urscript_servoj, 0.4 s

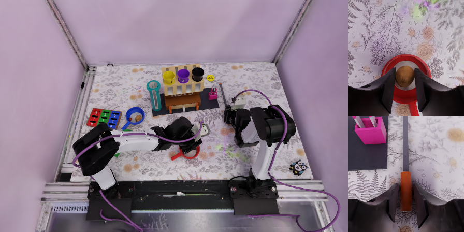R joints 8 111 23 68 2 3, 398 -252 19, 93 10 -35, 9 -99 -3, 28. L joints -59 95 50 1 10 9, 194 -57 73, 22 -70 -68, -95 -31 0, 31. Camera -180 15 967, 50 2 -86, 0 -100 -2
servoj([0.1464, 1.9431, 0.4043, 1.1802, 0.0334, 0.0513]) # right
rq_move(172) # right
servoj([-1.0319, 1.6640, 0.8701, 0.0184, 0.1674, 0.1648]) # left
rq_move(164) # left

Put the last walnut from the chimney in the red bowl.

servoj([0.1457, 1.8160, 0.4186, 1.0037, 0.0327, 0.0495]) # right
rq_move(168) # right
servoj([-1.0357, 1.7622, 0.8332, 0.1417, 0.1712, 0.1681]) # left
rq_move(255) # left
